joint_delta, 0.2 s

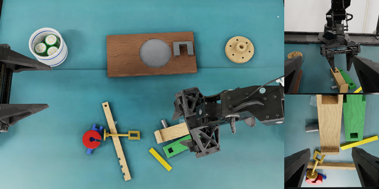R joints 3 2 36 5 31 161, -32 -91 77, -6 34 -94, -95 -31 -5, 50. L joints 0 -54 70 -2 -16 0, 7 181 305, 2 -100 0, -100 -2 3, 65. Camera -157 4 837, 27 0 -96, 0 -100 0

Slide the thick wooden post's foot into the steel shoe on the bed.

R476557487581471404496
